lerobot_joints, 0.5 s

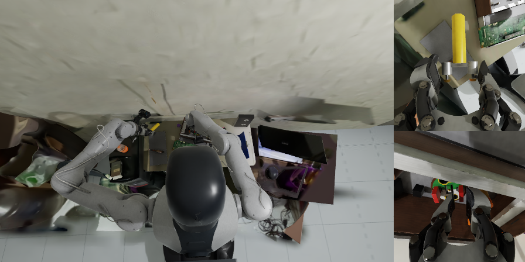R joints 2 -104 -61 -38 -109 -27 -47, 485 -8 6, 0 0 -100, -8 100 0, 18. L joints -26 -23 33 -101 -16 -6 -49, 434 272 199, 20 -37 -91, -51 -83 23, 59. Camera 70 -22 1280, 31 0 -95, -5 -100 -2
{"right_j1.pos": 2.5, "right_j2.pos": -104.3, "right_j3.pos": -61.4, "right_j4.pos": -37.5, "right_j5.pos": -108.8, "right_j6.pos": -27.4, "right_j7.pos": -47.3, "right_grip.pos": 15, "left_j1.pos": -25.6, "left_j2.pos": -22.7, "left_j3.pos": 33.2, "left_j4.pos": -100.8, "left_j5.pos": -16.4, "left_j6.pos": -5.9, "left_j7.pos": -49.3, "left_grip.pos": 49}

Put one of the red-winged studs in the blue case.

{"right_j1.pos": 0.5, "right_j2.pos": -103.2, "right_j3.pos": -56.7, "right_j4.pos": -36.4, "right_j5.pos": -114.8, "right_j6.pos": -28.6, "right_j7.pos": -48.0, "right_grip.pos": 5, "left_j1.pos": -25.6, "left_j2.pos": -22.7, "left_j3.pos": 33.2, "left_j4.pos": -100.8, "left_j5.pos": -16.4, "left_j6.pos": -5.9, "left_j7.pos": -49.3, "left_grip.pos": 15}
